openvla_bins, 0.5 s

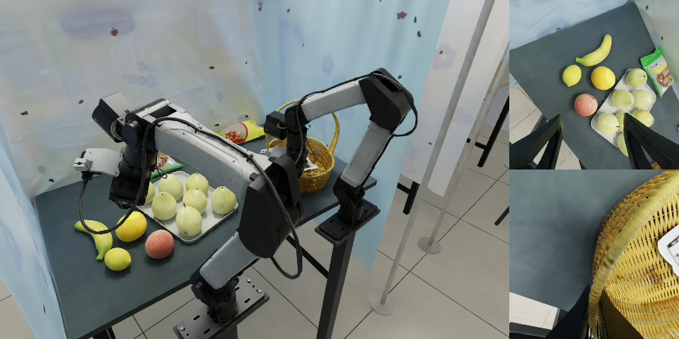R 124 31 1088, 2 76 65, 34 -61 72, 8. L -275 47 732, -45 52 73, -3 -82 57, 65. Camera 719, -1 -82 -58

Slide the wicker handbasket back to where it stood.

84 145 103 126 135 133 7 128 128 128 128 128 128 166
